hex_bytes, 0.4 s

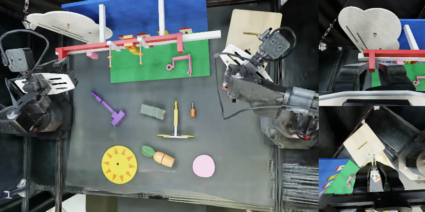R 106 701 167, 28 84 47, 69 15 -70, 13. L -409 554 156, -3 63 77, 100 0 4, 12. Camera 875, -23 97 5, 97 23 0

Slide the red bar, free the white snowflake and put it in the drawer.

7E78537D864C56690CFFF800800800800800800FFF
